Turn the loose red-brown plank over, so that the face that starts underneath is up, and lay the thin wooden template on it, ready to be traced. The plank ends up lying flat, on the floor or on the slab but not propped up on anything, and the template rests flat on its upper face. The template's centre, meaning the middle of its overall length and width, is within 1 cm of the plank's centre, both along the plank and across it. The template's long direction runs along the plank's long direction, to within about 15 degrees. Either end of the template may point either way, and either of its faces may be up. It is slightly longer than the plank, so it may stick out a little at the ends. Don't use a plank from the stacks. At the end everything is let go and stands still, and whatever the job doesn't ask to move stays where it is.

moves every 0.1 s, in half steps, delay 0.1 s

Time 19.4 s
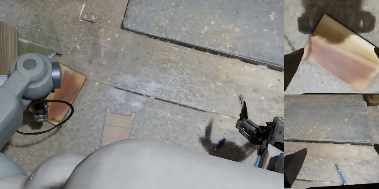C581 R571740288508554584600500490097e558666135 L424786287482598501494498600101e394681218

R500500500500500500460 L464542486
R500500500500500500471e521496500 L464556486e535520472
R500500500500500500483e525496501 L475556487e544528474
R498500501500500500492 L486548490
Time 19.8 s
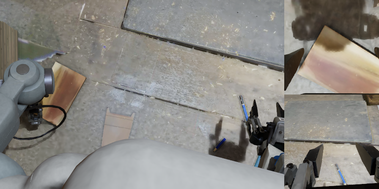C581 R571740288508555583599500490050e560665135 L418794286483598501495498600101e396683214

L496532499
L501520504
L512510505e527518498
Re513498502 L517506507e530520497
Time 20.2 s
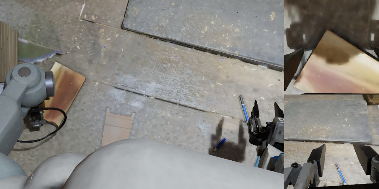C581 R571740288508555583600500490046e561665135 L418800285482598500494498600101e401686214

Re515498502 L524502516500498500500
L521500527501496502500
L534500536500494500500
L543500543500494500500
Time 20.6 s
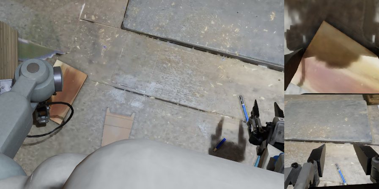C581 R570740288508555583599500490046e563665135 L422800289482598500492499600101e407690215

L554500546500492500500e558536532
L562500544500492500500e566536530
L549500531499494498500
L546500528501494497500
